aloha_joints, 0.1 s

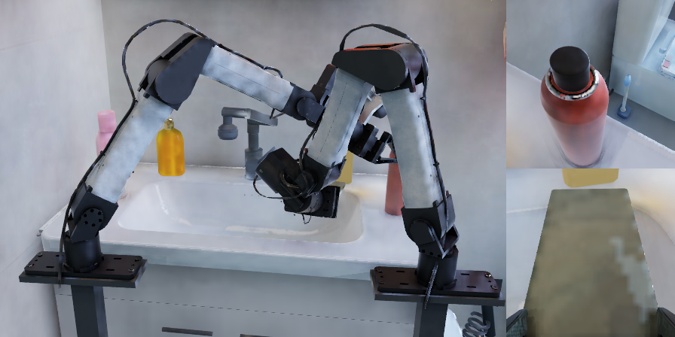R joints 58 108 36 15 61 53, 294 -115 164, 89 -24 -40, -26 -97 1, 65. L joints -63 125 98 -3 -1 -1, 290 -244 285, 41 -75 -51, -88 -48 0, 92. Camera -853 -76 659, 93 9 -35, 9 -100 0
[-1.092, 2.184, 1.702, -0.057, -0.018, -0.015, 0.94, 1.017, 1.878, 0.632, 0.258, 1.070, 0.921, 0.67]

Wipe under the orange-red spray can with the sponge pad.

[-1.088, 2.179, 1.698, -0.032, -0.029, -0.016, 0.94, 1.017, 1.877, 0.632, 0.258, 1.069, 0.921, 0.26]
